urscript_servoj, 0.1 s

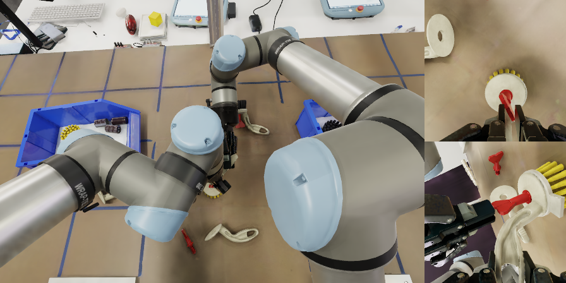R joints 108 -38 59 -40 -75 -65, 410 -29 114, -95 -2 -31, 30 -33 -89, 30. L joints -118 -99 -115 -56 91 200, 370 24 113, 0 0 -100, 74 67 0, 14. Camera 227 -10 687, 41 4 -91, -2 -100 -6
servoj([1.8770, -0.6569, 1.0212, -0.7005, -1.3084, -1.1318]) # right
rq_move(169) # right
servoj([-2.0631, -1.7238, -2.0114, -0.9786, 1.5813, 3.4893]) # left
rq_move(216) # left

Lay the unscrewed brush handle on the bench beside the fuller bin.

servoj([1.8784, -0.6519, 1.0204, -0.7037, -1.3082, -1.1319]) # right
rq_move(255) # right
servoj([-2.0660, -1.7247, -2.0099, -0.9805, 1.5819, 4.1460]) # left
rq_move(215) # left
